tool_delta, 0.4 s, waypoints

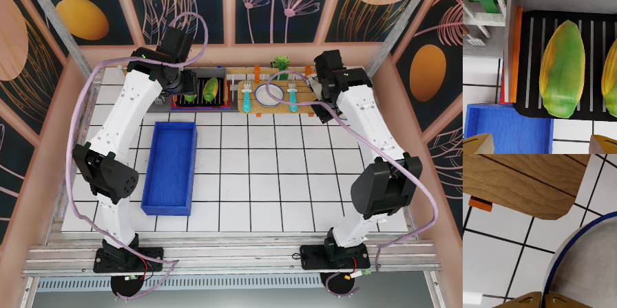R 294 729 548, 27 89 36, 85 -40 34, 3. L -152 671 594, -1 84 54, 100 -2 5, 48. Camera 945, 0 88 48, 100 0 0

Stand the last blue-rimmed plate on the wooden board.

R584481491504520469497 L500500500500500500501
